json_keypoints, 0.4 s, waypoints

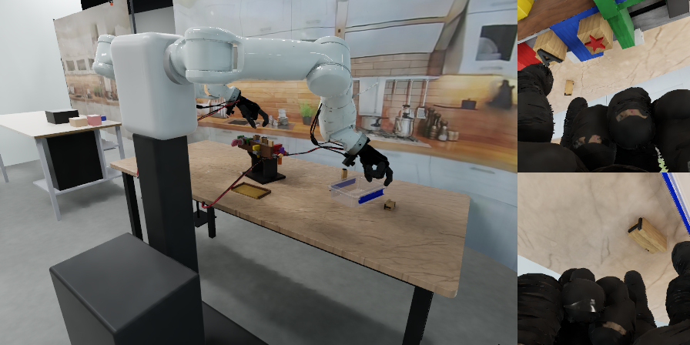R 486 -525 103, 30 8 -95, -12 99 4, 37, tips -13 -125 195, -15 -175 194, 6 -121 124, 17 -127 123, 27 -118 106. L 484 -1 243, -10 -48 -87, 96 -27 5, 34, tips -8 115 197, -14 161 201, 3 115 136, 20 117 137, 34 114 113. Camera -528 -766 485, 75 57 -34, 60 -80 0
{"right": {"points": [449.7, -534.7, 217.1, 489.1, -553.9, 101.7, 482.2, -497.0, 104.2], "thumb": [-13.3, -124.6, 195.0], "index": [-14.7, -175.1, 194.0], "middle": [5.7, -121.1, 123.5], "ring": [17.4, -126.6, 123.3], "little": [27.3, -118.5, 105.6]}, "left": {"points": [495.2, 57.1, 347.8, 509.4, -8.4, 244.7, 457.7, 6.4, 242.2], "thumb": [-8.3, 115.0, 196.8], "index": [-13.5, 161.3, 200.7], "middle": [3.2, 114.8, 136.2], "ring": [20.3, 117.0, 137.0], "little": [33.5, 113.8, 112.8]}}

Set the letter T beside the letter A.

{"right": {"points": [472.5, -566.1, 171.4, 502.1, -595.2, 55.4, 505.7, -539.3, 55.8], "thumb": [-13.3, -124.5, 195.0], "middle": [5.6, -121.1, 123.4]}, "left": {"points": [495.2, 57.5, 347.6, 510.6, -8.5, 244.6, 456.7, 7.0, 242.0], "thumb": [-8.2, 115.0, 196.8], "middle": [3.1, 114.8, 136.0], "little": [33.5, 113.8, 112.6]}}
